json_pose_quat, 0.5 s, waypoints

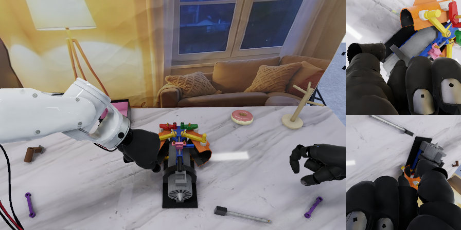R 339 -319 251, -27 64 -72, -90 10 42, 27, tips -56 -111 191, -45 -147 200, -50 -116 104, -25 -109 113, -14 -106 108. L 406 78 221, 20 20 -96, 12 -98 -18, 27, tips -20 119 208, -8 144 207, -23 116 122, -2 109 119, 11 106 111. Camera 88 -19 703, 71 2 -70, 1 -100 -2
{"right": {"position": [0.339, -0.319, 0.251], "rotation": [0.095, -0.566, 0.735, 0.361], "gripper": 0.027, "thumb": [-0.056, -0.111, 0.191], "index": [-0.045, -0.147, 0.200], "middle": [-0.050, -0.116, 0.104], "ring": [-0.025, -0.109, 0.113], "little": [-0.014, -0.106, 0.108]}, "left": {"position": [0.406, 0.078, 0.221], "rotation": [0.098, -0.988, -0.052, -0.104], "gripper": 0.027, "thumb": [-0.020, 0.119, 0.208], "index": [-0.008, 0.144, 0.207], "middle": [-0.023, 0.116, 0.122], "ring": [-0.002, 0.109, 0.119], "little": [0.011, 0.106, 0.111]}}

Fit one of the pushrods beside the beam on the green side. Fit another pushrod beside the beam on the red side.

{"right": {"position": [0.321, -0.414, 0.124], "rotation": [0.012, -0.673, 0.732, 0.100], "gripper": 0.029}, "left": {"gripper": 0.030, "index": [-0.008, 0.143, 0.207]}}
